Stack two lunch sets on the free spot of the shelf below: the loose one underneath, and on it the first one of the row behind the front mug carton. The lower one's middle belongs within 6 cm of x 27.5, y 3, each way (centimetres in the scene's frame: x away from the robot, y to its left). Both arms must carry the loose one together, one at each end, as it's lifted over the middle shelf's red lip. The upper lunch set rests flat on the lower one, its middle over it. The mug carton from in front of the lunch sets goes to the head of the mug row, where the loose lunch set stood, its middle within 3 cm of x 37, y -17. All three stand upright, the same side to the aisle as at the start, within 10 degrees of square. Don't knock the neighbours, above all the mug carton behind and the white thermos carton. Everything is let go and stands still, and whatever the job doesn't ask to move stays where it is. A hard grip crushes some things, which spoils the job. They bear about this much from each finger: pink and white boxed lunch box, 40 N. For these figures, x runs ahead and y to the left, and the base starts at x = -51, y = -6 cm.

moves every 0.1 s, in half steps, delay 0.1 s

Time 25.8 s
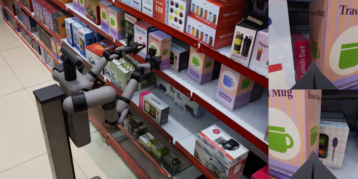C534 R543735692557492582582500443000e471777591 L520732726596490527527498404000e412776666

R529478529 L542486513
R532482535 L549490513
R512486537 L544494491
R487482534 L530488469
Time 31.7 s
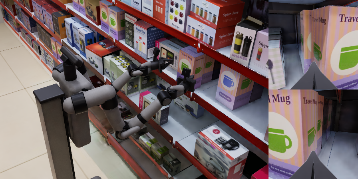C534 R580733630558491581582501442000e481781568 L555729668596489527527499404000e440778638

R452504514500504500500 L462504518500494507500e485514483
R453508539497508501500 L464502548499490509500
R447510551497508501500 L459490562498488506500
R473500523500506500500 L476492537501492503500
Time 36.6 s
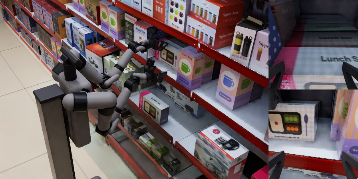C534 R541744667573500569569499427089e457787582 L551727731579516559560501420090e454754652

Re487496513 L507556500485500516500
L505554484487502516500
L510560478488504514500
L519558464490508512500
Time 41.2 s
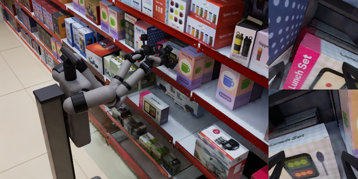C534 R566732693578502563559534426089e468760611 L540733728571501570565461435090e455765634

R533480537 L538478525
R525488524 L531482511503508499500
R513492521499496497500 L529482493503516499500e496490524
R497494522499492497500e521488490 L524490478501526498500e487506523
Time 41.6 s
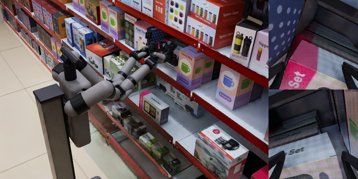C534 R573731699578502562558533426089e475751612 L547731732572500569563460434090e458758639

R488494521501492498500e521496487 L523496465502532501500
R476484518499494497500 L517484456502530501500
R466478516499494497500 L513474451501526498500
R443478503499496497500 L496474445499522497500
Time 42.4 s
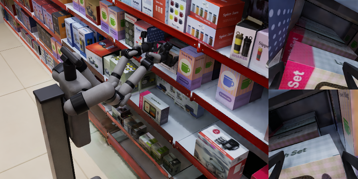C534 R565729692582502558554532422091e472760608 L539729724583501556552462424091e450768641

R435490497501494498500 L489488440499518497500
R447500496501492498500 L498498441499516497500
R446506488502494501500 L494502433499516497500
R458504484500486500500 L492502454499516497500
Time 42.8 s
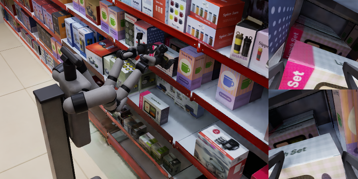C534 R556730685582501557554532422091e467767605 L531730717584501554550462422091e446773639

R479502481500478500500 L495502482498516499500
R489498483499472494500 L494498494504520501500
R496502478496472492500e503522473 L489502502509522504500
R493512481491472492500e508522469 L487506498517526507500
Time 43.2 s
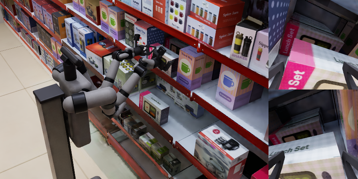C534 R553729682571500570567531432090e466773600 L530732716590500543540463416091e441776641

R489514483491472492500 L484510494522526510500
R485524490487472487500 L483510489525528509500
R486520488488474482500 L483516493525526509500
R487510494492482487500 L488508497516514506500
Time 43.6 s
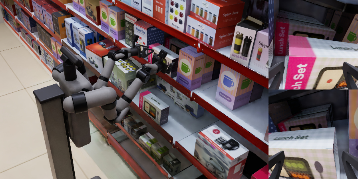C534 R551734679557500582580520444090e469777593 L527734714597499525525480405091e432779649

R493512493491486489500 L489510498514512504500
R489510495492486487500 L492506494515514503500
R491512492490486486500 L488512499517512504500
R492508494493488488500 L491512499512510503500
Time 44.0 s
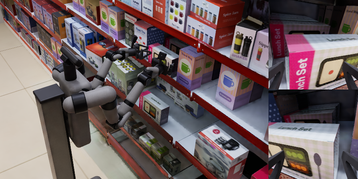C534 R550736678551501586585512449090e473779587 L525735714598499518518489402091e426780654

R493504493494488487500 L491512499512510503500
R492504494494486487500 L489510498512512503500
R492506494493488488500 L491512499512512503500
R495502497496494492500 L494508501508506503500
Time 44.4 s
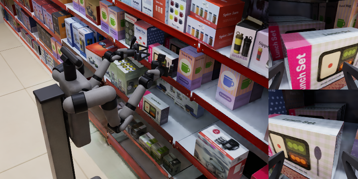C534 R549739676544501590590503456090e475780581 L523737713600499510510499400091e420781656

R494494501501496496500 L497504501
R494492501
R494496501
R494498501
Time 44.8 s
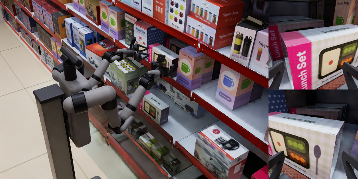C534 R549739676543501590590501457090e476781579 L523738713600500509509500400091e419781657

R494496501
R497496501
hold
hold
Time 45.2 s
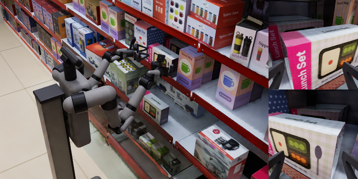C534 R549738676542500591591501458090e476780579 L523738713600500509509500400091e419781657

hold
R511498509 L512500508
R522500517 L525502517
R534504525497502501500 L538502523
R538502530 L544486520
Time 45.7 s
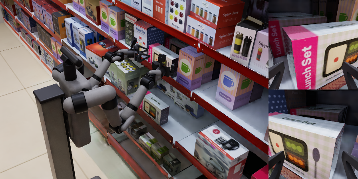C534 R551739678542500591591500458090e477779580 L525741716600501510510499400091e420780658

R516494534 L542484499501504498500
R496494536 L536486478
R482498538 L533488464
R478500541 L532490463
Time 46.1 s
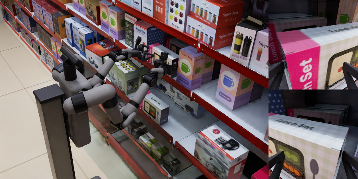C534 R555739683544501590590499456090e479776584 L532740717599501510510500400091e424777660

R472484539 L528474458
R465468539499492502500 L527460453497508498500
R461440534499490502500 L522434452498510496500
R458418530502490501500 L519410453502512494500
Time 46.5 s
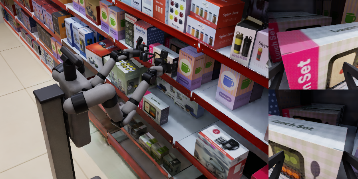C534 R555737685548503588588499452091e479774587 L533740717599504515515499401091e426776659

R460414528506488499500 L520398451503514492500
R461418527506488499500 L520400451502514489500
R462450528504488501500 L522432449501516491500
R462472528504486501500 L520454451501516491500
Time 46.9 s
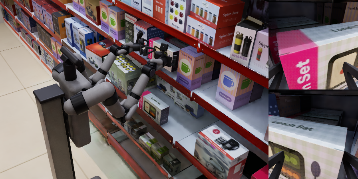C534 R555726685549503587587499451091e482770590 L532729717599505516516500401091e429772662

R463486526503486499500 L522466449500516493500
R463486526503486499500 L522468449500516493500
R463486526502486501500 L522468449500516493500
R463484526503486499500 L522466449500516493500
R463484526503486499500 L522468449500516493500
R463484526503486499500 L522468449500516493500
R442484512503486499500 L498466434500516493500
R420484495503486499500 L478466418500516493500
R404490489502486501500 L463472411500516493500
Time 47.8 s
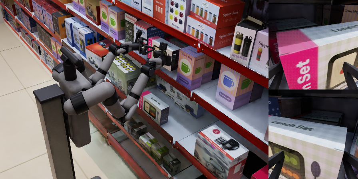C534 R552724683549502587587498451091e481771589 L530727715599504516516500401091e428773661

R402498488501486503500 L460482411499516494500
R402498488501486503500 L459482410499516494500
R427496505502486501500 L484480427499518494500
R426500503502486501500 L484484427499518494500
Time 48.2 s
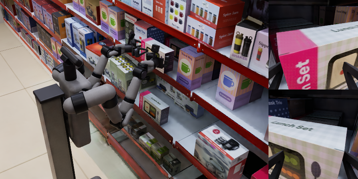C534 R540723674549501587587499451091e477777584 L518726706598503517517500402091e421779658

R415502491502486501500 L470486415499518494500
R408502487501484503500 L464486409499518494500e399494551
R429530498499484502500 L485516421501518496500
R442556507499484502500 L495544427501518498500
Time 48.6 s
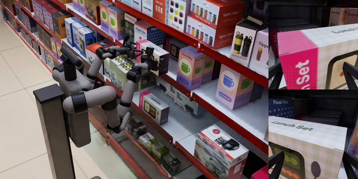C534 R532724667550500587587499450091e473782579 L511726700598499518518500402092e409781660

R451566513498482503500 L503558435499518502500
R458566516501484503500e479522448 L513562437497518501500
R463562519502482501500e481520449 L515556441497518498500
R466572518501482503500 L518564440497518498500
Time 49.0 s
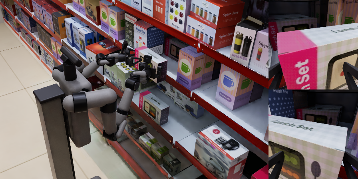C534 R531736665550501587587498450091e468787571 L510739697598501518518501402092e392778666

R465550524499482504500 L515534445497518498500
R465548524501482506500 L515532445497518498500e478494500
R466554523503480502500 L518538445499516494500e476494501
R467578521501480506500e482510459 L519562443497516498500
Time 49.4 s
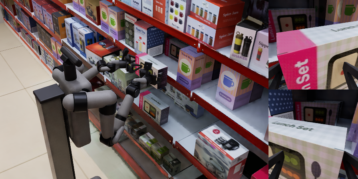C534 R533747663550499587587497450091e464790563 L511751695598500517517503402092e387780663

R461558527498480506500 L513540448494516498500
R463548526501482506500 L514532447495516497500
R467550524505484503500 L520530444500516493500
R468576522501484506500 L520558441495516497500e491500492
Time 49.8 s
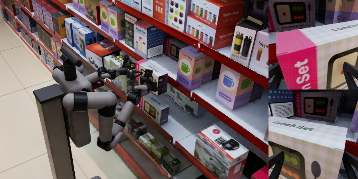C534 R534759662549499587587497451092e461792557 L512762694598501518518503402092e384781661

R473582530500482507500 L525562452494516498500e499500494
R479574539501482506500 L534554463496516495500
R476544539504482505500e507496500 L533522464498516492500
R480540542504484505500e510494507 L538516468498516492500
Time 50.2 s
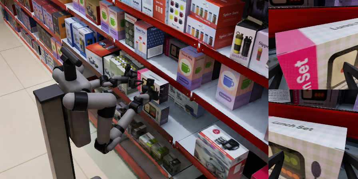C534 R536774663548503588588497452092e459793555 L513779694598505518518502402092e384782659

R489546546505484503500 L546520471498516492500
R482534541504486505500 L539510463497516493500
R471520533504486505500 L527498456497514491500
R466514533506486502500 L524492456498514489500
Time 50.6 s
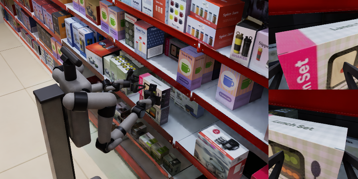C534 R539784665547503588588498453092e460792556 L517787697598504517517502401092e387783658

R470526528503486502500 L520508458497514493500
R471528522502486504500 L517508461497514493500
R479512506502488504500 L504496476497514493500
R492506490502488504500 L493494493498512496500
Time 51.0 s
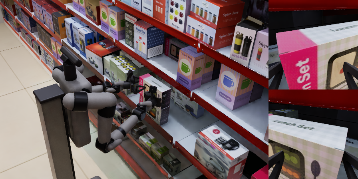C534 R540787665546501589589498454092e460792556 L517790697599502516516502401092e388784658

R500502478501490503500 L483490508497510498500
R512500467 L474488521
R500494457 L459484511
R479490452 L449484490
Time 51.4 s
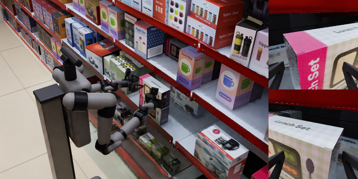C534 R540786660541500591591499459090e460793552 L513788699599501510510500401091e384782658

R458490458 L449486471
R461496465 L454488475
R471496468 L462490477
R476496475 L471492483
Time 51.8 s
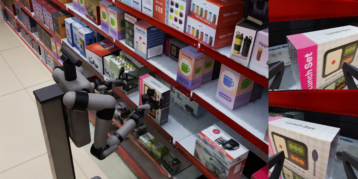C534 R533782653540500592592499460090e454793544 L504784695600500509509501400091e374781656

R488500482 L482496488
R493502486 L485496490
R494500484e500494478 L484492492
R491498484e502492475 L486494493
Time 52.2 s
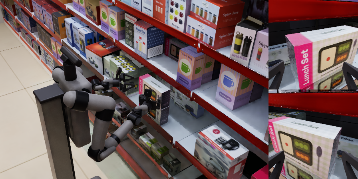C534 R529781649540500592592500460090e452793540 L499782692600500509509501400091e369780655

R493502486 L487496494e484486506
R493502488 L487494494e484484509
R493502488 L488490492
R496500488 L490490493
